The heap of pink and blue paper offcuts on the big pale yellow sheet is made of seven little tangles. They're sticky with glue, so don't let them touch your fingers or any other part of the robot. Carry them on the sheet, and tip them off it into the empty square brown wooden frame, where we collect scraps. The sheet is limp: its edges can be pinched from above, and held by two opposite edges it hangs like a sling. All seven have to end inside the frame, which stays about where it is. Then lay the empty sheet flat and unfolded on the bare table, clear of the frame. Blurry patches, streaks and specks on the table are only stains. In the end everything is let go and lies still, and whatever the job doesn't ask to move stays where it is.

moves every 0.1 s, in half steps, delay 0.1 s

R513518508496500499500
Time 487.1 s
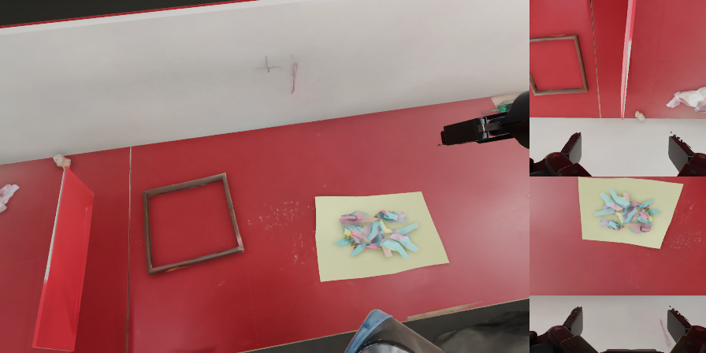C561 R581614335488588545402497480088 L397613300494587548401501484087

R544570530488502498500
R583644551478504496500
R608718557467506492500
R613766542461506491500
R599792513455506490500
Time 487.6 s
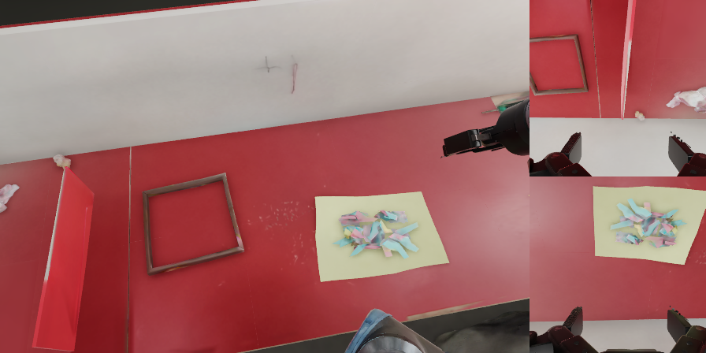C561 R595642343492594532401498483088 L397613300494587548401501484087

R576788481457504491500
R551756454461502491500
R528700444469500493500
R512624455478500496500
R506556479490500498500
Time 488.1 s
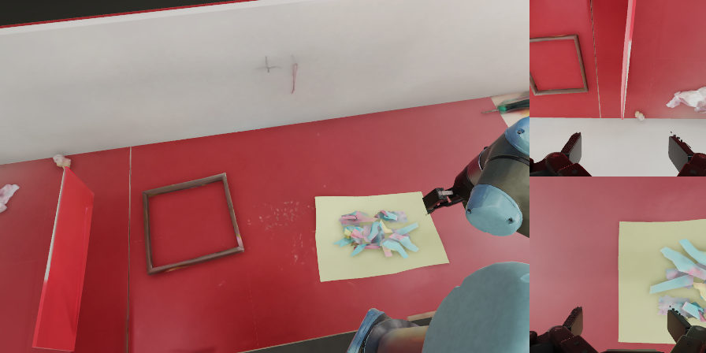C561 R609698337499600503401500486088 L397613300494587548401501484087

R501514494
hold
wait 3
L507502507
L527510531496502497500
L558524565493504495500
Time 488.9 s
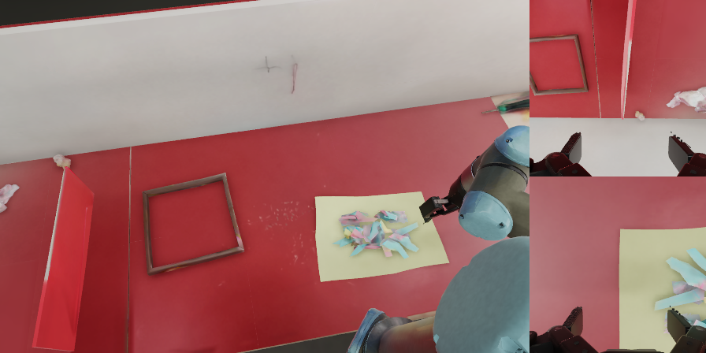C561 R609702335500600500401500486088 L398613301494588548401502484087

L595540597488506490500
L632556618484508489500
L668574630480510488500
L705596630477510490500
L733618619475510492500
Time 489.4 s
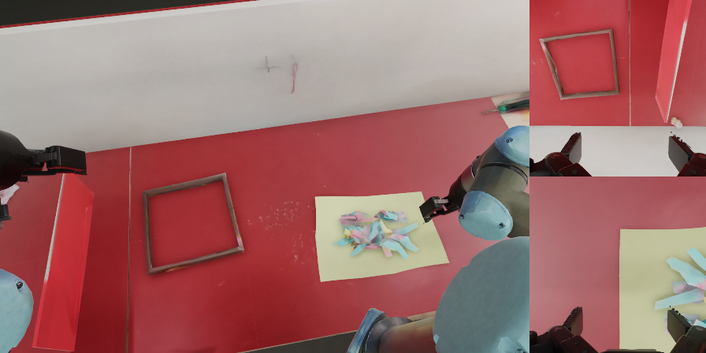C561 R609702335500600500401500486088 L429627327504593536401508490087

L759640597472508495500
L671596554482506497500
L679608535482504499500
L700630518482506501500
L680618513482506501500
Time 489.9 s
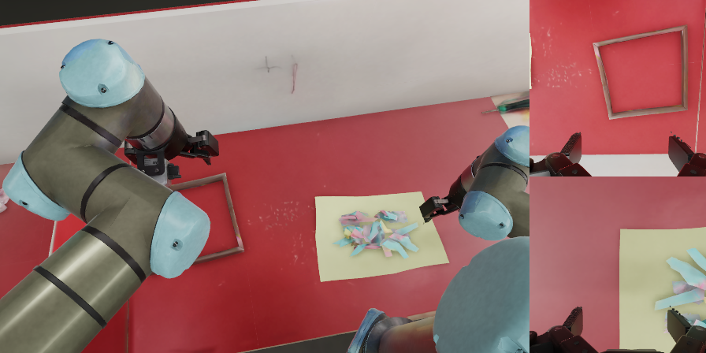C561 R609702335500600500401500486088 L470651340507597521401509493087

L672620491483506503500
L677632473483504505500
L659622474487504506500
L634614462489502504500
L628614453489502504500
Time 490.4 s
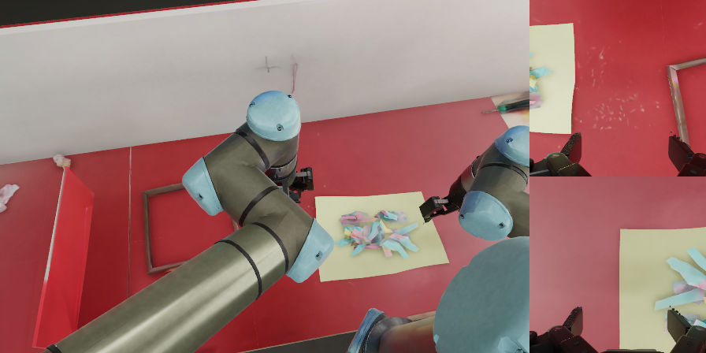C561 R609702335500600500401500486088 L509679337505600508400505496087

L655644433485504507500
L611608444489504506500
L565568462495502505500
L529530483
L509508497
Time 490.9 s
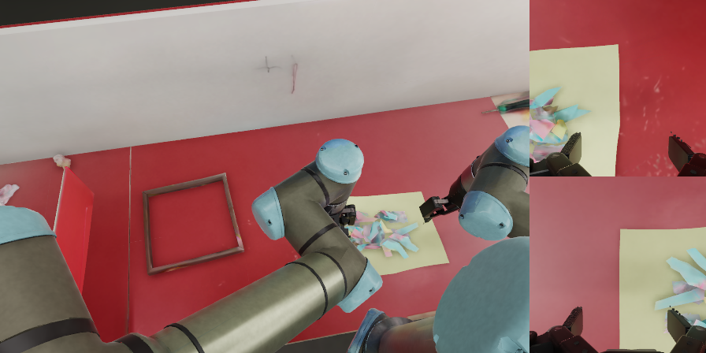C561 R609702335500600500401500486088 L533702326500600500400500498087

hold
hold
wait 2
R500502500500500500460 L502502500500500500460
R500504500500500500460 L502504500500500500460
R500506500500500500460 L502506500500500500460
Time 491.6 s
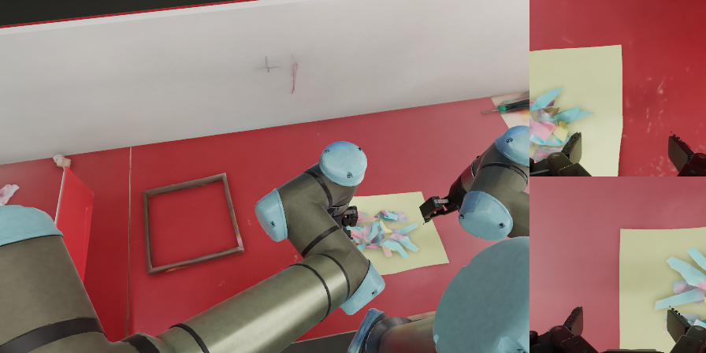C561 R610702335500600500401500486071 L534703326500600500400500498071

R498506500500500500460 L502506500500500500460
R498506500500500500467 L500506500500500500468
R498508500500500500476 L500506500500500500476
R498508500498500500486 L500506500500500500488
R498506500 L498506498
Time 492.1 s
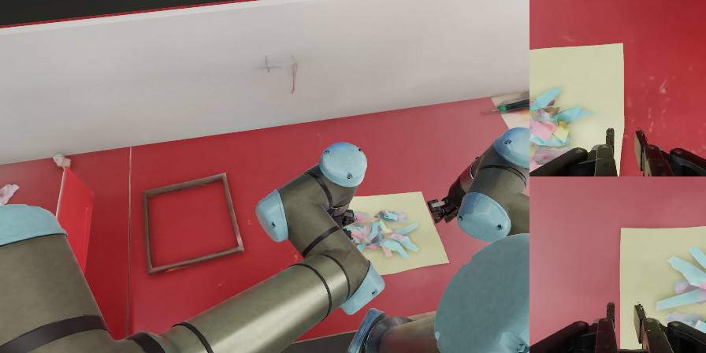C561 R610703335500600501401500486023 L534704327500600501400501498023

R498506498 L498506498
R498506500 L498506498
R498508500 L500508500
R498508500 L500508500
R500508498 L500508498
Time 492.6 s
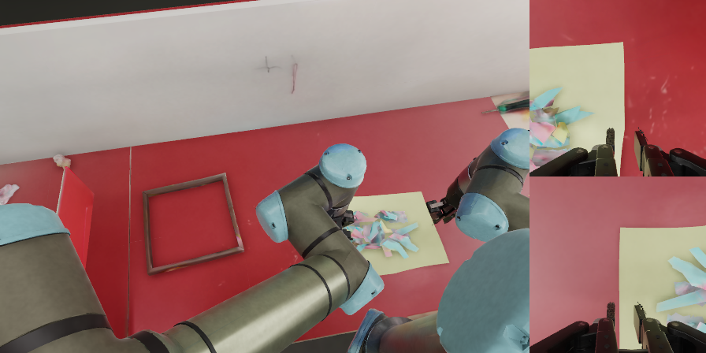C561 R609704335500600500401500486022 L534705327500600501400500498023

R498506498 L500506498
R498506498 L500506498
R498506500 L498506500
R498508500 L498506500
R498506500 L498508498
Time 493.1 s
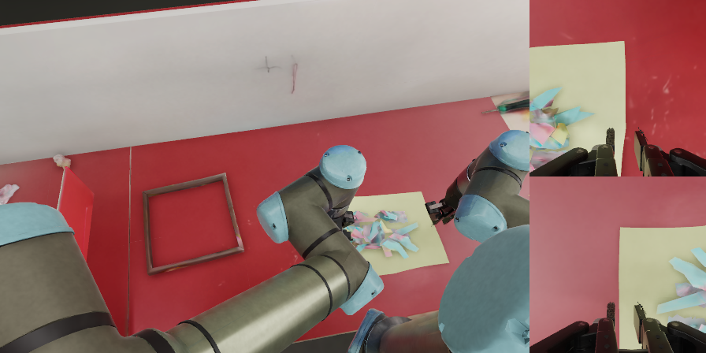C561 R609706335500600500401500486022 L534706327500600501400501498023

R498506498 L500508498
R498506498 L498508498
R498508498 L500508500
R498508500 L500506500
R498508500 L500508500
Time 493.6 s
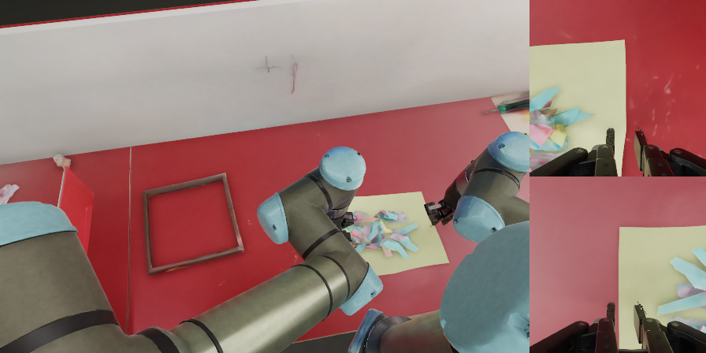C561 R609707335500600500401500486022 L534707327500600501400500498023

R498506500 L500504500
R498506498 L500506500
R500508498 L500506498
R500508500 L498508498
R500508500 L498506498
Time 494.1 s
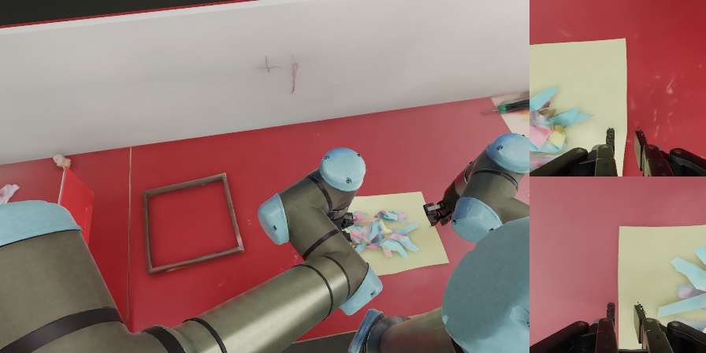C561 R609708335500600500401500486022 L535708327500600501400500498023

R498508500 L498508498
R498508500 L498508500
R498508498 L498508500
R498506498 L498506498
R500506498 L498506498
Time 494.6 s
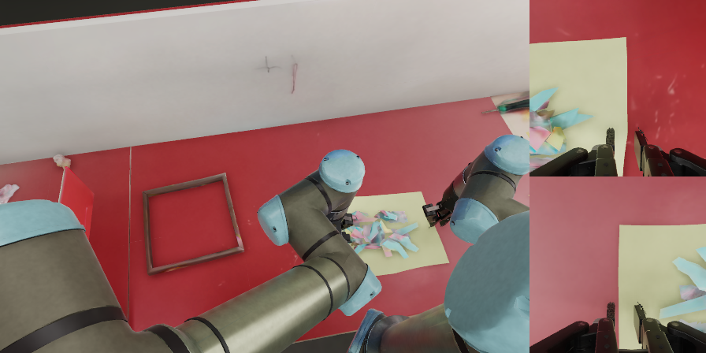C561 R609709335500600500401500486022 L535710327500600501400501498023

R500506500 L498506498
R500508500 L498508498
R498508500 L498508498
R498508498 L498508498
R498506498 L498508500
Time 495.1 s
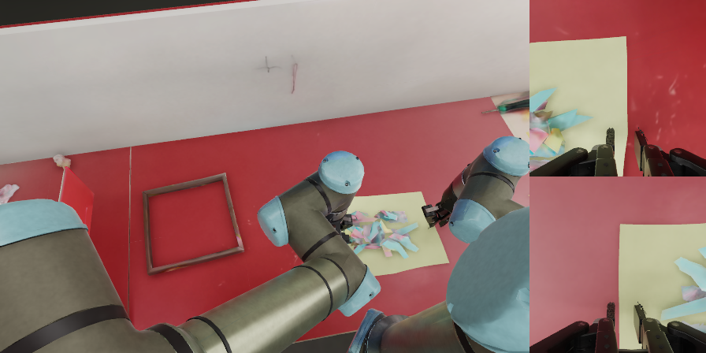C561 R609710335500600500401500486022 L535711327500600501400501498023

R500508498 L498508498
R500506500 L498506498
R500508500 L498506498
R498506500 L498506500
R498508500 L498508498
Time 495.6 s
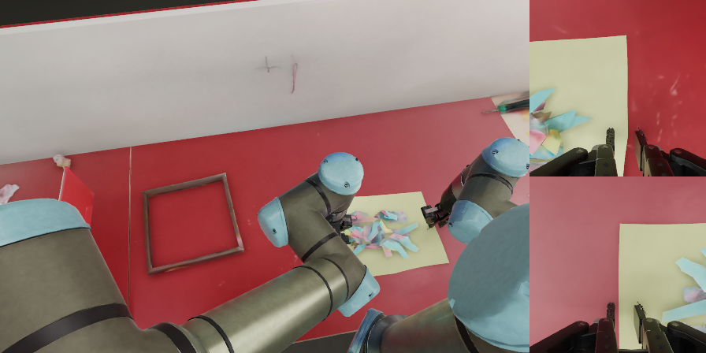C561 R609711335500600500401500486022 L535712327500600501400501498023

R498506498 L498508498
R500506498 L498506498
R500506498 L498506498
R500508500 L498506498
R498508500 L498508498
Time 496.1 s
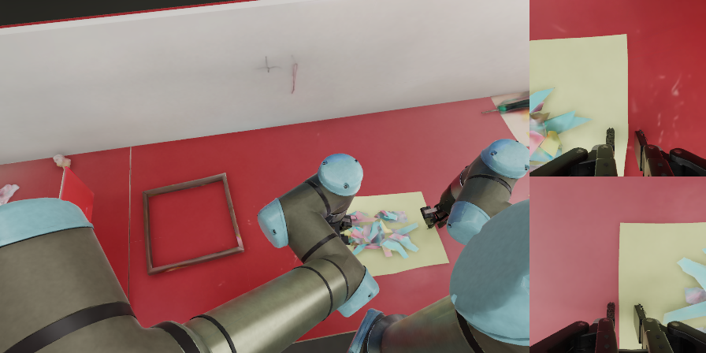C561 R609712335500600500401500486022 L535713327500600501400500498023

R498506500 L498508500
R498506498 L498508498
R498506498 L498506498
R498508498 L498506498
R500508500 L498506500
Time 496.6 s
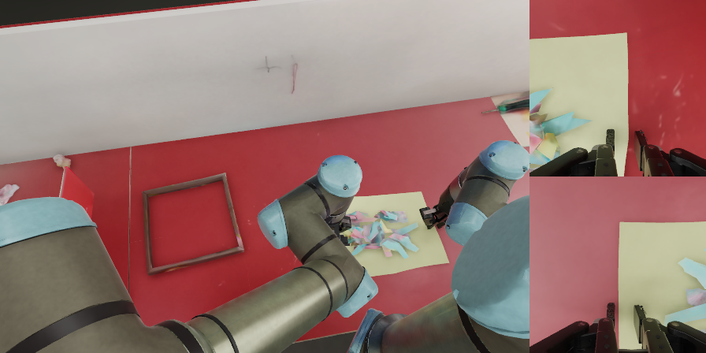C561 R609713335500600500401500486022 L535714327500600501400501498023

R500508500 L498508498
R500506500 L498508498
R500500500 L500500500
hold
R500498500
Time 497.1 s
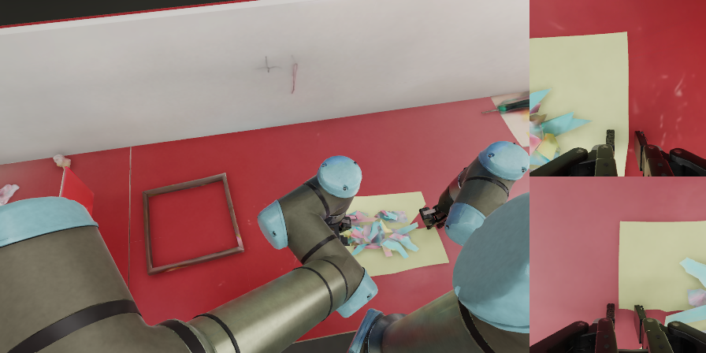C561 R609714335500600500401500486023 L535714327500600501400500498023

hold
hold
hold
R498500498500500500477 L498500498500500500478
R496500497500500500477 L496500497500500500478
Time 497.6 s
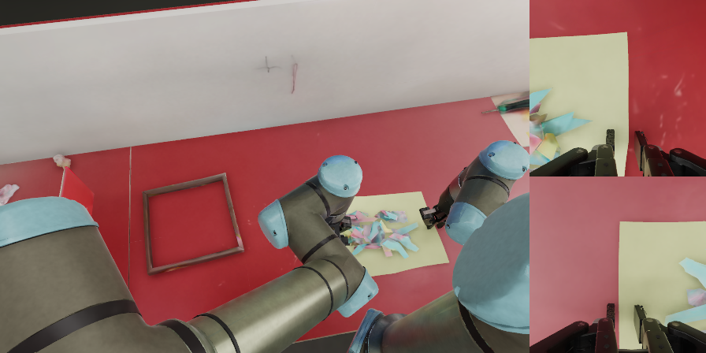C561 R609714335500600500401500486023 L535714327500600501400500498023

R495500495500500500478 L496500497500500500478
R496500497500500500492 L496500497500500500492
R498500498500500500492 L496500497500500500492
R498502500500500500492 L498500498500500500492
hold
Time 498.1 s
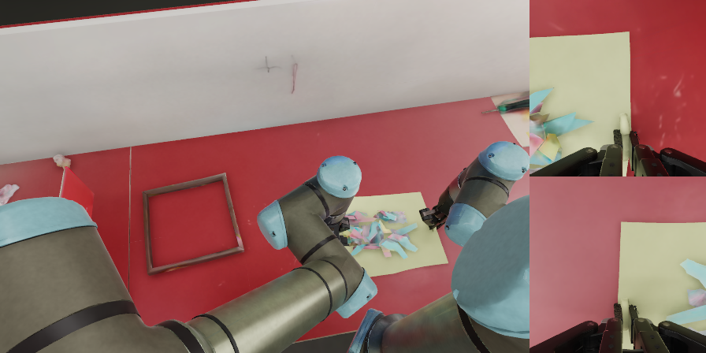C561 R609714335500600500401500486009 L534714327501600501400501498009

hold
hold
hold
R496486499 L502484498
R492470499 L506468499
R486446500 L514444500
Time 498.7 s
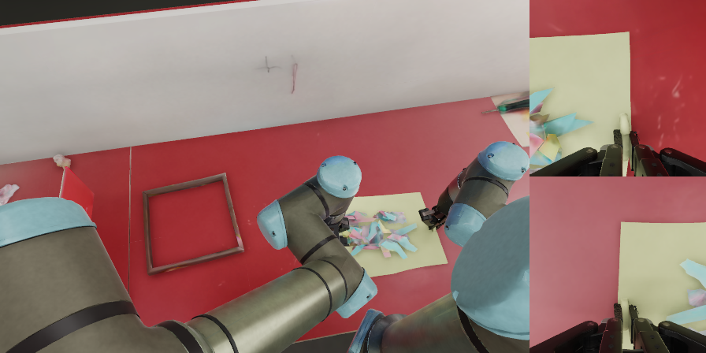C561 R608713335500600500401500486009 L534713327500600500400500498009

R484434499 L522430504500500500492
R480426499 L526422504
R480426499 L526422504
R476426500 L522424504
R471428501 L520426503
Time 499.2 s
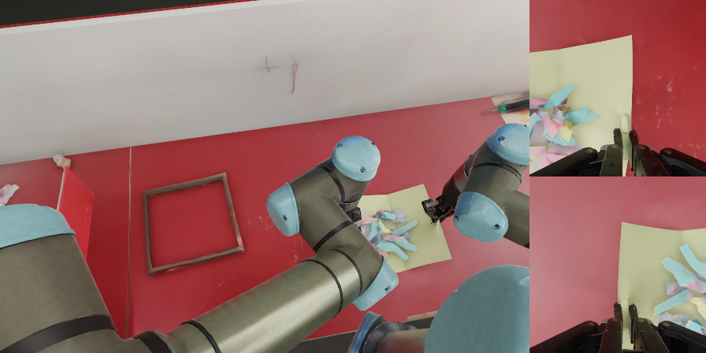C561 R604698334500600500401500486009 L538699327499600500400499498009

R463434504 L511432506
R456438507 L503436509
R448442507 L494440511
R444444509 L489442514
R442448508 L489444514
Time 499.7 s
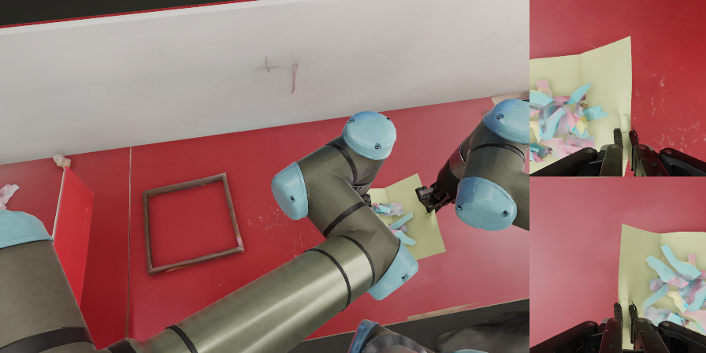C561 R595684335500600500401500486009 L539685329499600500400499498009

R444448509 L489446514
R444450509 L489448514
R446450509 L487448514
R452458506 L490454512
R462462506 L490460510
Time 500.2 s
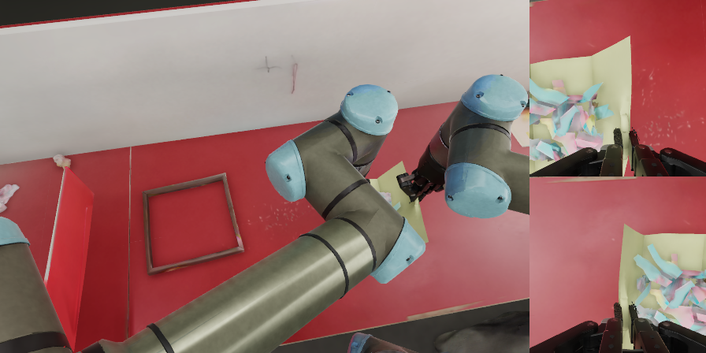C561 R582674336500600500401500486009 L537674332499600500400499498009

R479478503 L495476505
R491488503 L497488504
L500496500
L500496500
L500496500
L500496500
hold
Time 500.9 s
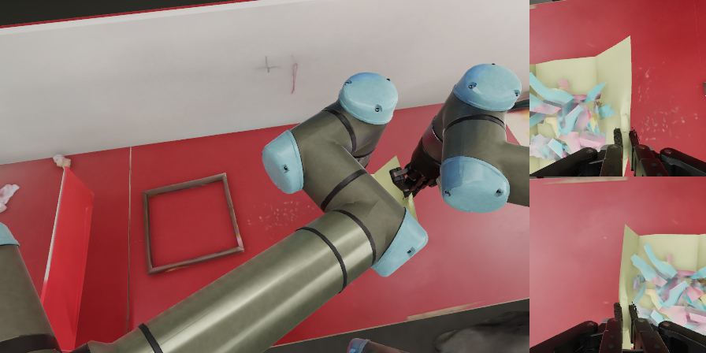C561 R578670337500600500401500486009 L536671332500600500400500498009

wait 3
R489500504 L489500504
R476502508502498500492 L479500506
R468502511 L468500509
R468502509 L468500509
R468502509 L468502509
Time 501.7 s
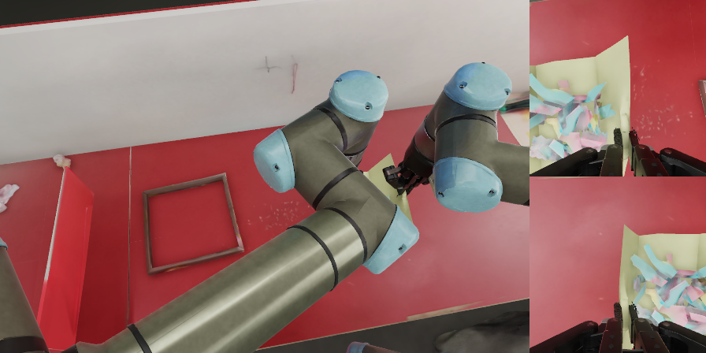C561 R574670338500600501401500485009 L532670333500600500400500498009

R476502508 L477500506
R476502508 L477500506
R476502508500498502492 L474500508502498500492
R468502511 L468502509
R468502511 L468502509
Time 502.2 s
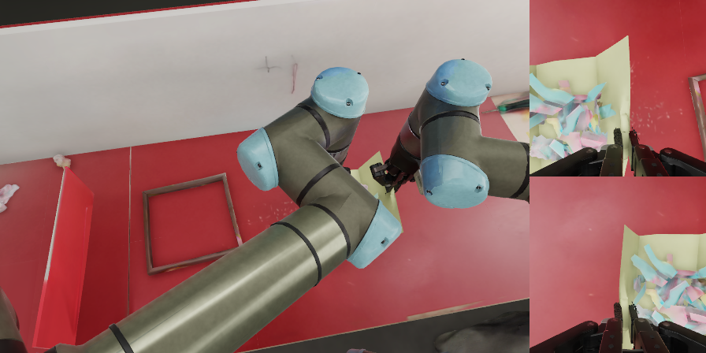C561 R568670340500600501401500485009 L526671335500600501400500497009

R468502511502500500492 L468500509
R468502511 L468500509
R468502511 L468500509500498500492
R470502509 L472502507
R472502509500498500492 L472502507
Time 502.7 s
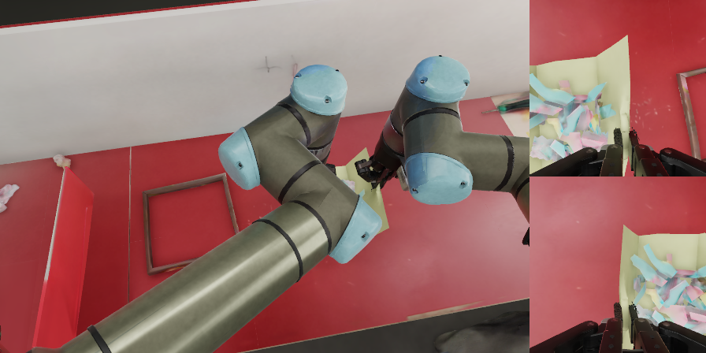C561 R560670342499600502401500484009 L518671337500600501400500496008

R472502509 L470500507502500500492
R468502511 L468500509
R468502511502498500492 L468500509
R468504511 L468502511500498500492
R468504509 L466500508
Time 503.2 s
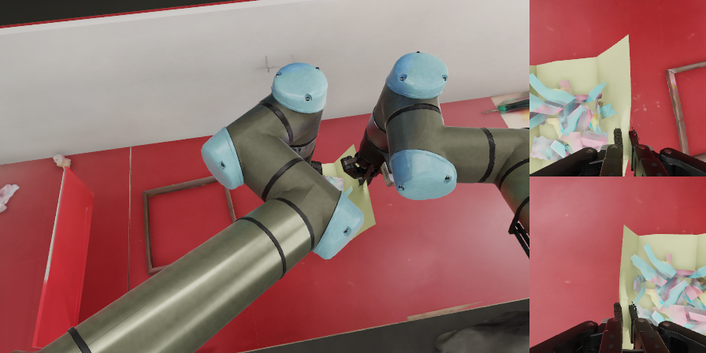C561 R554670344499600502401500483009 L513671338500600502400500496008

R468502509 L468500509
R470502509 L470500507
R470502511 L470502509502498500492
R470502511500498500492 L470502509
R468502511 L468500509
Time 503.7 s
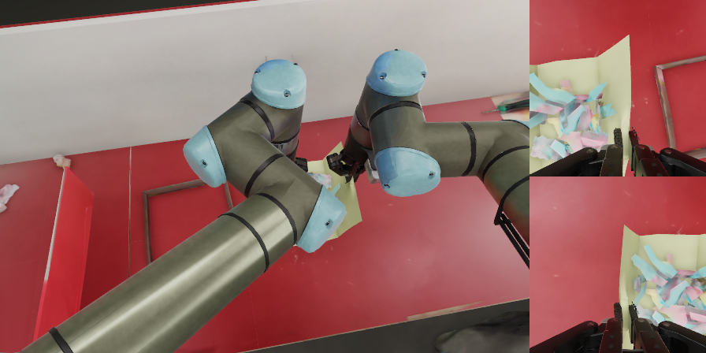C561 R547670346499600503402500483009 L506671340500600502400500495008

R470502509 L468500509
R468504509502498500492 L468500509
R468502511 L468502509502498500492
R468502511 L468502509
R470502511 L468502507
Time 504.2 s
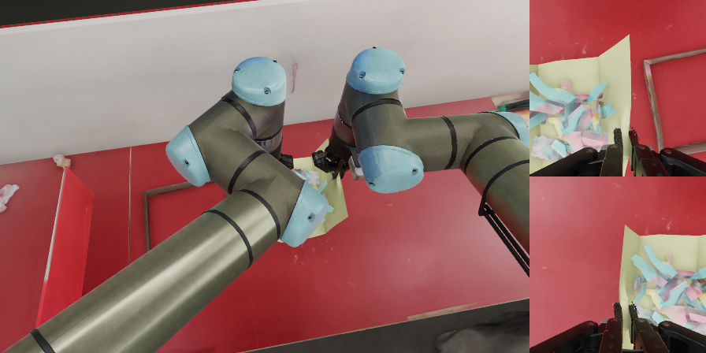C561 R540670348499600504402500481009 L499671342499600503400500494009

R470504509 L470500509
R470504509 L470500509
R470502509 L468500509
R470502511502498500492 L468502509502498500492
R468502511 L468502509
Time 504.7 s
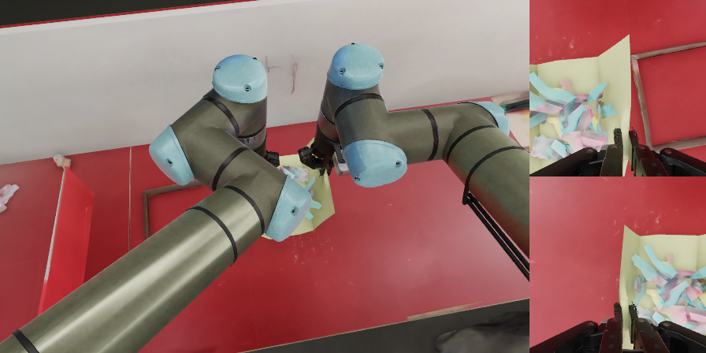C561 R533670350499600504402500481009 L492671344499600504400500493009

R468504511 L468502509
R468502511 L466500508
R470502509 L470500507
R470502509500498500492 L470500507
R470504509 L470502507500498500492
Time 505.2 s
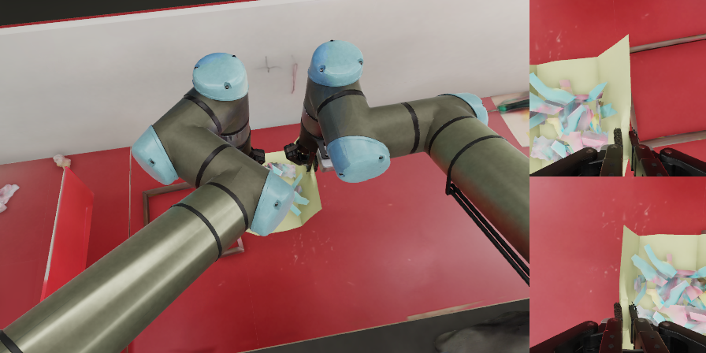C561 R526670353499600505402500480009 L485672346499600505400500492009

R468504511 L468500509
R468502511 L468500509
R468502509502498500492 L468500509502500500492
R468504509 L466502508
R468504509 L468502509
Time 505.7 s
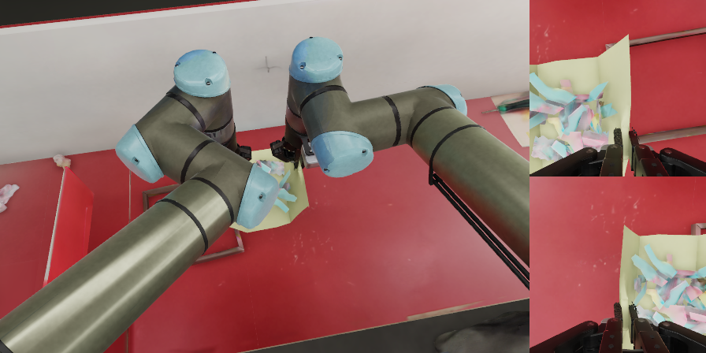C561 R519670355499600506402500479009 L478672348499600505400500491009

R470504511 L470502507500498500492
R470502509 L470500507
R470504509 L468500507
R468502509500498500492 L468500509
R468504511 L468502509502498500492
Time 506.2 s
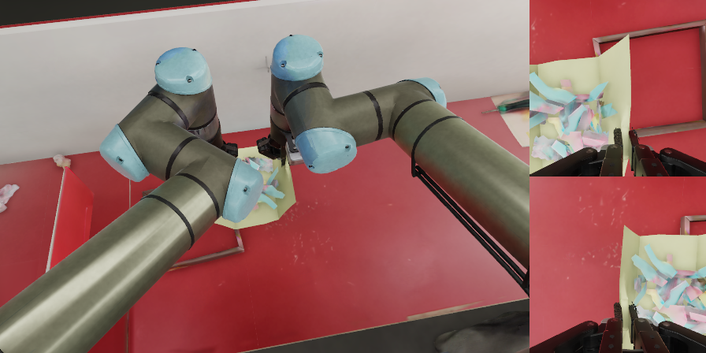C561 R512671357499600506402500478009 L471672349499600505400500490009

R468504511 L468502509
R470504509 L468502509
R470504509502498500492 L468500509
R470502509 L470500507
R470504509 L470500507
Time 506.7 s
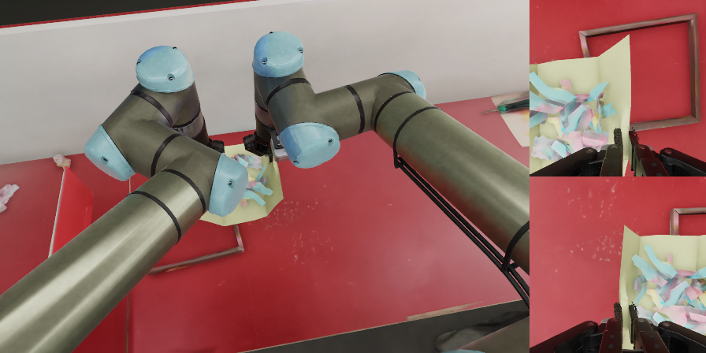C561 R505671359498600507403500477009 L464672351499600506401500490009

R470502509 L470502507502498500492
R468504509 L468502509
R468504511 L468502509
R468504511500498500492 L468500509
R468504509 L468500509
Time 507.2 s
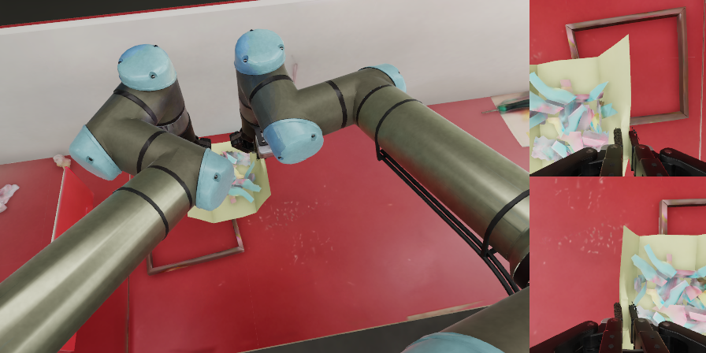C561 R498671361498600508403500477009 L457672353499600507401499489009

R468504509 L468500509500498498492
R470504509 L470502509
R470504509500498500492 L472502509
R470504509 L470504509
R468504509 L468504509502498502492
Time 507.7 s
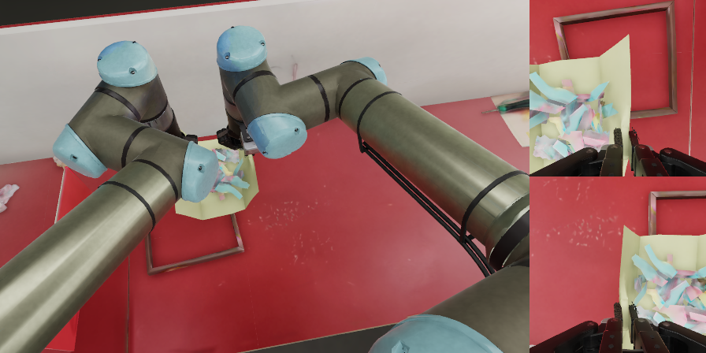C561 R491671363498600508403500475009 L450672355499600508401500488008

R468504511 L468502511
R468504509502498500492 L468502509
R468504509 L468500509
R468504509 L470500509
R470504511 L472502509
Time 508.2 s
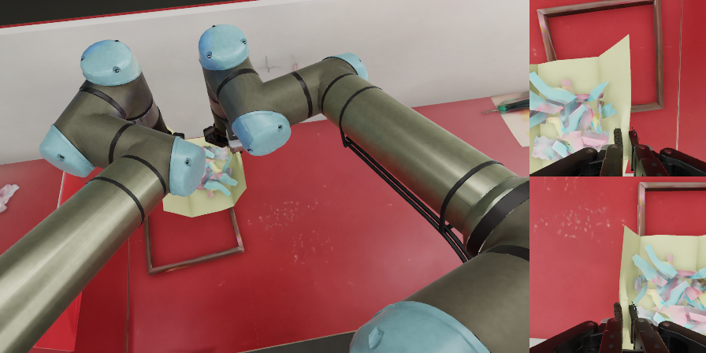C561 R484671365498600509403500474009 L443672356498600508401500487008

R472504509 L470502509
R470504509 L470502511500498500492
R468504509 L468500511
R468506509500498500492 L470502509
R470504509 L470502509502500500492
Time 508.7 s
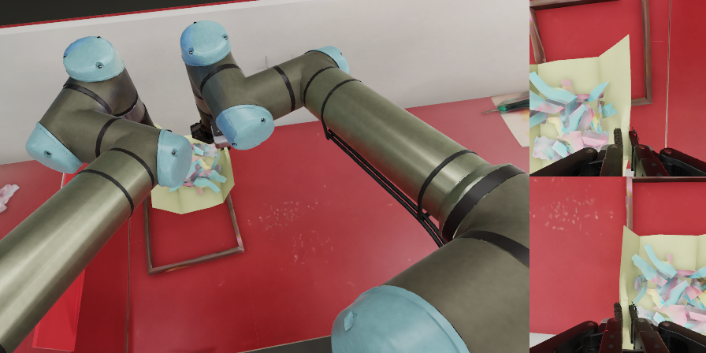C561 R477671367498600509403500474009 L436673358498600509401500486008

R472504509 L472502509
R474504508 L474502508
R479506506502498500492 L477502506
R479504506 L481502507500498500492
R487504506 L487502506
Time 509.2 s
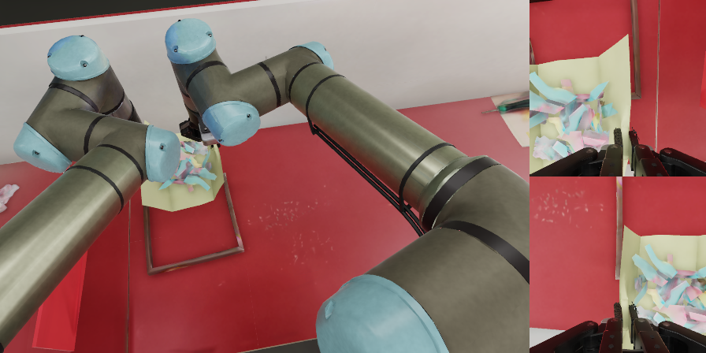C561 R471671369497599510404500473009 L430673360498600509401500486008

R487504504 L489502504
R489504502 L489502504
R485504504 L485500506
R487504504 L487500506
R487506504 L487500506
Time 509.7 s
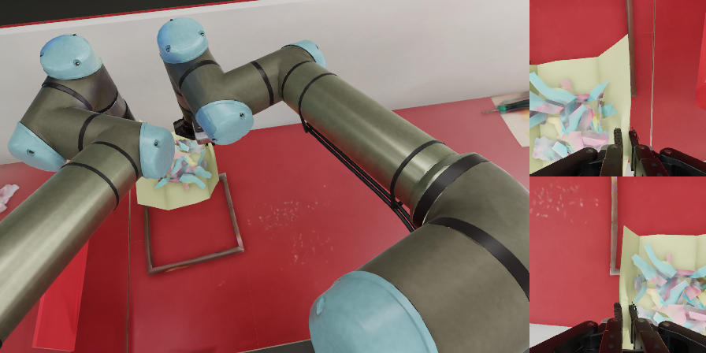C561 R468671370497599510404500472009 L427673360498600510401500485008

R489504504 L489502504
R489504502 L489502504
R491504503 L491502503
R491506503 L493502503
R493506503 L493502503
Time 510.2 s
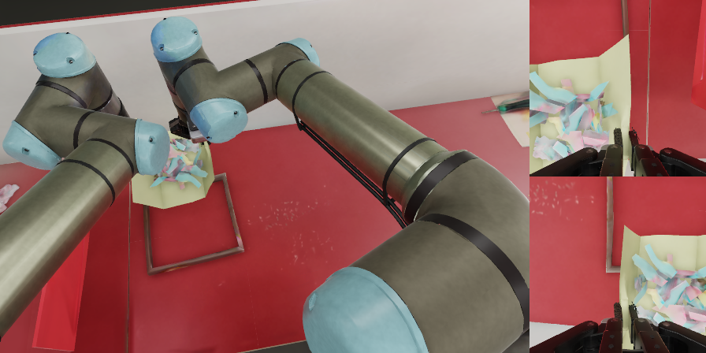C561 R466671371497599510404500472009 L425673361498600510401500485008

R494504501 L493502503
R494504501 L493502503500498500492
R494504501 L495502503
R495504503 L495502503
R496504501 L493500503
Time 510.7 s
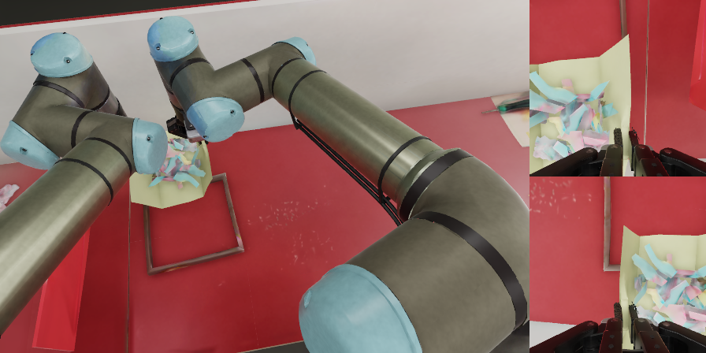C561 R465671371497599510404500472009 L424673361498600510401500484008

R495504503 L493500503
R494504501 L493500503
R494504501 L495502503
R494504501 L495502503
R496504501 L495502503
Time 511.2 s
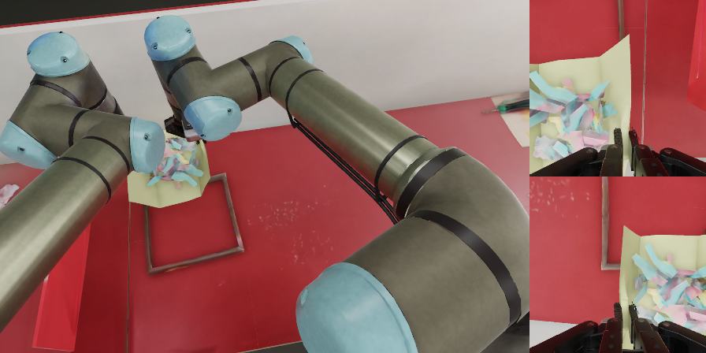C561 R463671371497599510404500472009 L423673362498599510401500484008

R495504503 L494502501
R498504502 L496502501
R498506502
R500504500
R500504500
